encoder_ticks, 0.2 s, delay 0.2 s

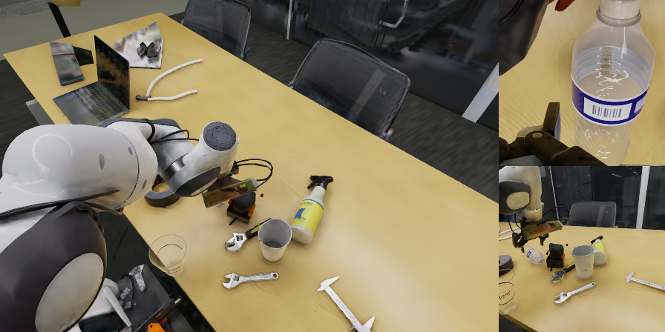R joints 35 1 -5 -137 35 152 -72, 472 303 82, 12 38 -92, -95 31 0, 84. Camera 182 -212 805, 43 51 -75, 76 -65 0
2447,2054,1987,484,2444,3777,1230,84

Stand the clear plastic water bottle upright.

2451,2130,2003,515,2491,3817,1194,84
